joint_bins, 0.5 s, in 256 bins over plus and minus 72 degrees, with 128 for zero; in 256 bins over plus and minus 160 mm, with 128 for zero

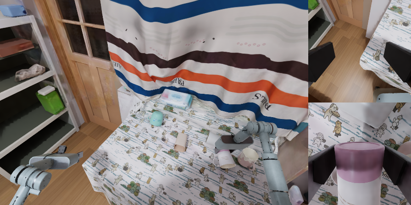R joints 135 -75 -87 -77 13 97 -5, 587 -432 98, 25 -1 -97, -2 -100 1, 70. L joints -91 -87 107 -123 11 73 -15, 543 397 147, 66 -1 -75, -2 -100 -1, 88. Base. Camera 121 -1 851, 77 -4 -64, -3 -100 3

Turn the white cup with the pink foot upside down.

73 130 136 82 139 63 131 196 128 128 128 128 128 128 128 255 128 128 128
